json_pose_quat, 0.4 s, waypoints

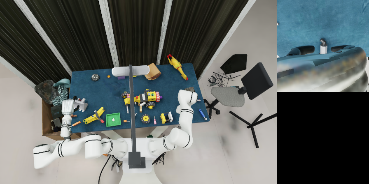R 423 -471 69, -7 -28 -96, 98 -19 -2, 36, tips -7 88 126, -20 119 149, -18 82 83, -33 77 73, -53 77 67. L 355 431 241, 58 -34 -74, 81 12 58, 43, tips -4 87 142, 13 125 161, 19 77 104, 39 77 99, 54 76 80. Camera -154 7 1356, 45 -3 -89, -6 -100 0
{"right": {"position": [0.423, -0.471, 0.069], "rotation": [0.084, 0.762, 0.632, -0.118], "gripper": 0.036, "thumb": [-0.007, 0.088, 0.126], "index": [-0.020, 0.119, 0.149], "middle": [-0.018, 0.082, 0.083], "ring": [-0.033, 0.077, 0.073], "little": [-0.053, 0.077, 0.067]}, "left": {"position": [0.355, 0.431, 0.241], "rotation": [0.349, 0.659, 0.661, 0.087], "gripper": 0.043, "thumb": [-0.004, 0.087, 0.142], "index": [0.013, 0.125, 0.161], "middle": [0.019, 0.077, 0.104], "ring": [0.039, 0.077, 0.099], "little": [0.054, 0.076, 0.080]}}

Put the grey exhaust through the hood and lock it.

{"right": {"position": [0.418, -0.494, 0.061], "rotation": [0.119, 0.764, 0.619, -0.138], "gripper": 0.044}, "left": {"rotation": [0.349, 0.658, 0.661, 0.087], "gripper": 0.050, "thumb": [-0.004, 0.088, 0.142]}}
